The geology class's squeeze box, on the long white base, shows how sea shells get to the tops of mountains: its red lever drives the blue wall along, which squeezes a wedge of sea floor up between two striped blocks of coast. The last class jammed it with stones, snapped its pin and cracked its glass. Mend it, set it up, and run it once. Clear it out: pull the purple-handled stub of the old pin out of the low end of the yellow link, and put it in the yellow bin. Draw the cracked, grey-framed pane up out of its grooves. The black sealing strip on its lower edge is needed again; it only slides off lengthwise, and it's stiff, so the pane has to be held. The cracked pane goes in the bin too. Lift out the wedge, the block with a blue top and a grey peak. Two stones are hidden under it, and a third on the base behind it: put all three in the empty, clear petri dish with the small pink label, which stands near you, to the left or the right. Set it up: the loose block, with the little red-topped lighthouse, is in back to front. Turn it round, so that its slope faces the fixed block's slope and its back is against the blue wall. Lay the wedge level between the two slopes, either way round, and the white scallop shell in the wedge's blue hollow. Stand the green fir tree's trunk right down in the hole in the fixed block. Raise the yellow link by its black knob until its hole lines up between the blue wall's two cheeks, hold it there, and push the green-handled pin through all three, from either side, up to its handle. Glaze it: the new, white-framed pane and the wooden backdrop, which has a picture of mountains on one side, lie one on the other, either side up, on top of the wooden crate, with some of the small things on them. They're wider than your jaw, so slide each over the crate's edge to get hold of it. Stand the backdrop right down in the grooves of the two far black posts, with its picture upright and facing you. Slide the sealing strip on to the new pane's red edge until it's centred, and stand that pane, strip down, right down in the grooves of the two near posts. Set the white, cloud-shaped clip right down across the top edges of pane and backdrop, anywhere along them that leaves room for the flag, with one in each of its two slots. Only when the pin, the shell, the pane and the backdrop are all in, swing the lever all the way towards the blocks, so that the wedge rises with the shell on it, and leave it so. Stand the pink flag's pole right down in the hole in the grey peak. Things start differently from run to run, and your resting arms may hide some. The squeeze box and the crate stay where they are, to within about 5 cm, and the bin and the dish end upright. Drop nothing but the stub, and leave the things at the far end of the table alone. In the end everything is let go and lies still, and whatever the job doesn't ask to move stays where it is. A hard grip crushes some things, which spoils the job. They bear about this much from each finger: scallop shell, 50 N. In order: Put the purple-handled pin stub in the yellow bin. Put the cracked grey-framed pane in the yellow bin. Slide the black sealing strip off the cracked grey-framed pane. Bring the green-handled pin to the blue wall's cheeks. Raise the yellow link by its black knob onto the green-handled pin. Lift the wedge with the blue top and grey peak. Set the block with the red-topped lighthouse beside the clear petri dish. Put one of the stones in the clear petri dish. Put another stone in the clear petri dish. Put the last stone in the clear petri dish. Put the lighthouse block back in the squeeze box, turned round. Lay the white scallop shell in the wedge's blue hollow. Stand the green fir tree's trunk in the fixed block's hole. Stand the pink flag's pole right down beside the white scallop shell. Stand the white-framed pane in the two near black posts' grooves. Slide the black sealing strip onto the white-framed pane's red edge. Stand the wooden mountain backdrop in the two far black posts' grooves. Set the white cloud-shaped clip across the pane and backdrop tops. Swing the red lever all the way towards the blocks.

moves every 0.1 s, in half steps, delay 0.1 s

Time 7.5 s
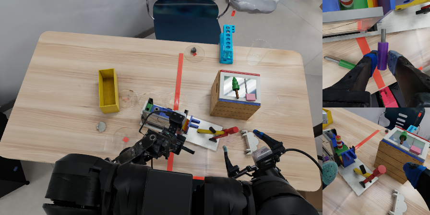C567 R558663291462526589589484542093e567624199 L515694299537588530585480452014e452651253

L436460511506492502490
L445470512504492501490
L443474517502492501490e473484480
L439480521500492500490e475482480
